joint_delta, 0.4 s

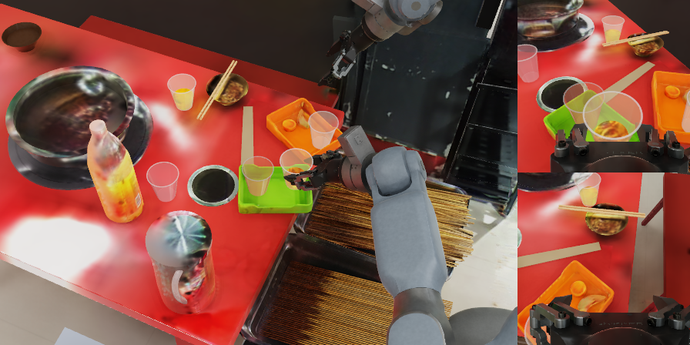R joints 67 41 -126 95 130 -17 16, 614 -345 148, 56 5 -83, 9 -100 0, 102. L joints -1 -63 52 -99 -93 25 -52, 590 -74 102, 69 -33 -64, -43 -90 0, 64. Camera 390 751 1154, 20 -59 -78, -94 -34 1

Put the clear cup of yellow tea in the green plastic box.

R500500500500500500500501 L510498512517520484517498
